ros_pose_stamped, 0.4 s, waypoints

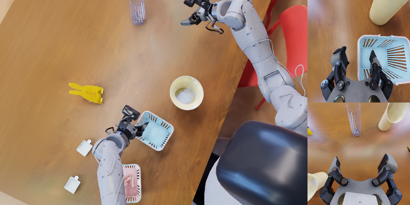R 539 -484 223, 78 13 -61, 17 -99 0, 121. L 443 -6 71, -3 -77 -63, -99 -7 12, 64. Camera 288 103 1368, 11 -16 -98, -81 -59 0
right_pose: {position: {x: 0.5394, y: -0.4843, z: 0.2231}, orientation: {x: -0.895, y: -0.075, z: -0.438, w: 0.036}}
right_gripper: {position: 0.1206}
left_pose: {position: {x: 0.4430, y: -0.0059, z: 0.0709}, orientation: {x: 0.678, y: -0.598, z: 0.272, w: 0.330}}
left_gripper: {position: 0.0642}

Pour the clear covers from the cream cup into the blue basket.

right_pose: {position: {x: 0.5394, y: -0.4842, z: 0.2230}, orientation: {x: -0.895, y: -0.075, z: -0.438, w: 0.035}}
left_pose: {position: {x: 0.4429, y: -0.0120, z: 0.1126}, orientation: {x: 0.678, y: -0.598, z: 0.272, w: 0.329}}
left_gripper: {position: 0.0657}
